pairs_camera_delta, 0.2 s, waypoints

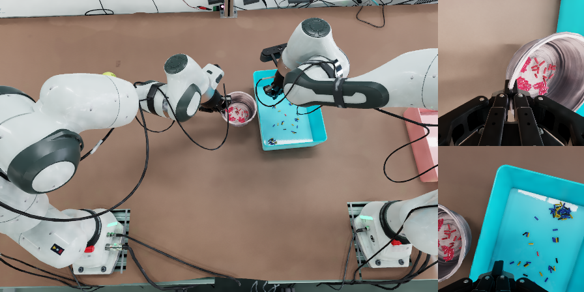R 204 -183 996, -10 29 95, 93 -31 19, 2. L 12 -135 1043, 37 25 90, 93 -19 -32, 6. Camera 1069, -2 -30 -96

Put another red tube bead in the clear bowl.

R: position x=-77 y=+20 z=+0 rotation rx=-2.0 ry=-10.5 rz=+2.1 grip=-2 | L: position x=+0 y=+0 z=+0 rotation rx=+0.0 ry=+0.1 rz=+0.0 grip=-6
